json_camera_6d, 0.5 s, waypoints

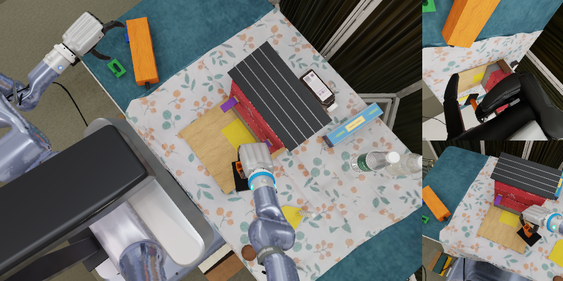R 88 79 931, -47 37 80, -7 -92 39, 22, tips -36 73 128, -36 118 134, -33 84 80, -50 84 71, -68 90 65. L -292 -304 958, 78 18 60, 49 -77 -40, 99, tips 45 33 128, 48 147 139, 39 83 80, 54 85 69, 70 91 59. Camera 1108, 0 -16 -99
{"right": {"position": [0.088, 0.079, 0.931], "rotation": [-0.879, -0.131, -0.458, -0.067, -0.918, 0.391], "gripper": 0.022, "thumb": [-0.036, 0.073, 0.128], "index": [-0.036, 0.118, 0.134], "middle": [-0.033, 0.084, 0.080], "ring": [-0.050, 0.084, 0.071], "little": [-0.068, 0.090, 0.065]}, "left": {"position": [-0.292, -0.304, 0.958], "rotation": [-0.389, -0.609, 0.691, 0.490, -0.772, -0.404], "gripper": 0.099, "thumb": [0.045, 0.033, 0.128], "index": [0.048, 0.147, 0.139], "middle": [0.039, 0.083, 0.080], "ring": [0.054, 0.085, 0.069], "little": [0.070, 0.091, 0.059]}}

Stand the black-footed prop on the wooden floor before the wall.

{"right": {"position": [0.034, 0.049, 0.961], "rotation": [-0.760, 0.088, -0.643, -0.355, -0.886, 0.298], "gripper": 0.000, "thumb": [-0.036, 0.072, 0.128], "index": [-0.036, 0.118, 0.134], "middle": [-0.033, 0.084, 0.080], "ring": [-0.050, 0.084, 0.071], "little": [-0.068, 0.090, 0.065]}, "left": {"position": [-0.292, -0.304, 0.958], "rotation": [-0.389, -0.609, 0.691, 0.490, -0.772, -0.404], "gripper": 0.099, "thumb": [0.045, 0.033, 0.128], "index": [0.048, 0.147, 0.139], "middle": [0.039, 0.083, 0.080], "ring": [0.054, 0.085, 0.069], "little": [0.070, 0.091, 0.059]}}
